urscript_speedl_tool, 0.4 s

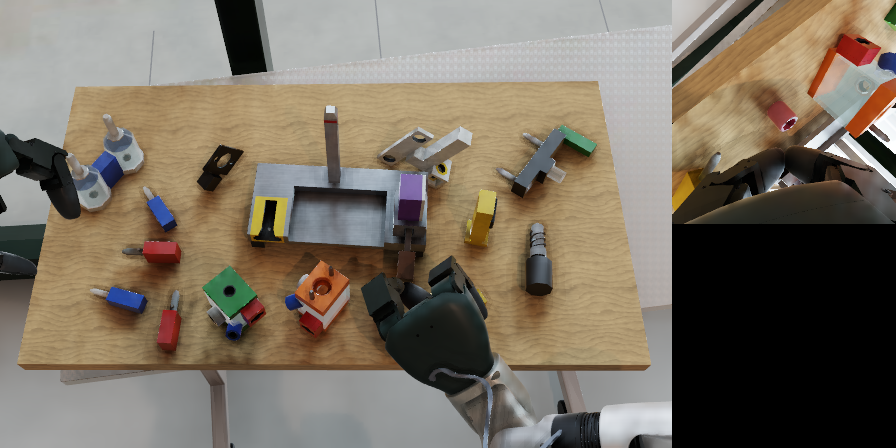R 44 683 284, -27 62 74, -77 -60 22, 0, tips -23 77 119, -20 82 117, -53 37 50. L -256 555 281, 58 73 -34, 38 13 92, 51, tips 22 50 121, 24 109 118, 49 35 46. Camera 803, -3 89 46, 100 3 0

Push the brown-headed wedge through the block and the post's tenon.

speedl(in_tool([-0.008, 0.006, -0.010, 0.00, 0.00, 0.00]), a=5) # right
rq_move(255) # right
set_thumb([0.000, 0.000, 0.000]) # right
set_index([0.000, 0.000, 0.000]) # right
set_middle([0.000, 0.000, 0.000]) # right
speedl(in_tool([0.000, 0.000, 0.000, 0.00, 0.00, 0.00]), a=5) # left
rq_move(105) # left
set_thumb([0.000, 0.000, 0.000]) # left
set_index([0.000, 0.000, 0.000]) # left
set_middle([0.000, 0.000, 0.000]) # left
